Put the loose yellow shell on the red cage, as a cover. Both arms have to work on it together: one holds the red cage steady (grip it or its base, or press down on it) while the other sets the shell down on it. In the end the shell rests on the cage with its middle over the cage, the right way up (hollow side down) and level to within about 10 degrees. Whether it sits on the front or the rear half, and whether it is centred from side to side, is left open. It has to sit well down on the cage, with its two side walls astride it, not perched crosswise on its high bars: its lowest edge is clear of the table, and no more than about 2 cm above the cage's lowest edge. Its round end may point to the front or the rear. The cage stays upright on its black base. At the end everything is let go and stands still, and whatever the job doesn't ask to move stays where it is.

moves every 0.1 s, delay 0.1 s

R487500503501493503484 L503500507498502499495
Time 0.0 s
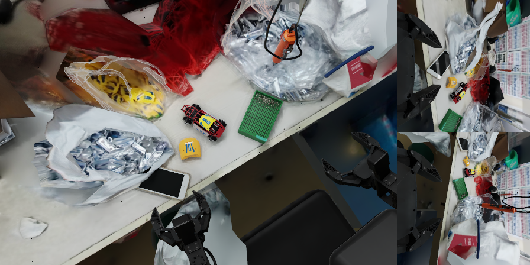C580 R593829300448558563577499564108e674758197 L481831264468558575592501539109e537781142

R474500507503487506484 L506501513496504499496
R462500513504485506471e516521546 L508498523496506499492
R454500515504484506479e512527553 L509499527496506499494e471512522
R443498517505483507471 L511499532496506499492e470512528
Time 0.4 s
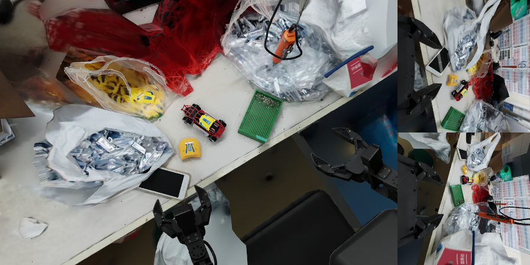C580 R582830303434552554565503576085e677764207 L484832270473563573594501534103e532784148

R438500519504484508480 L511503533495505499495
R435500520504484508472 L513504536496505498493
R435500521504484507480 L513506536496505498495
R436502520504484507472 L512510534496506499492
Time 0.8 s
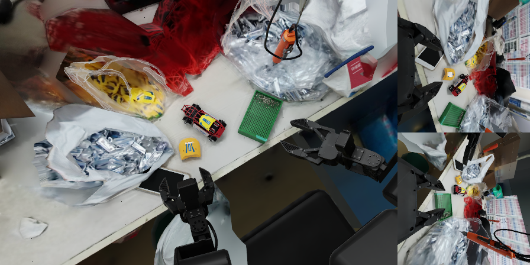C580 R558831309418542539545504589055e671777227 L489834282480568570596501527096e523789161

R437503520505484508480 L512513532496506499494e480504533
R445506518504484507471 L510515525495505498492e480501528
R452507516504484507480 L506515520495505499495
R464507513504485507471 L503514514495505499493
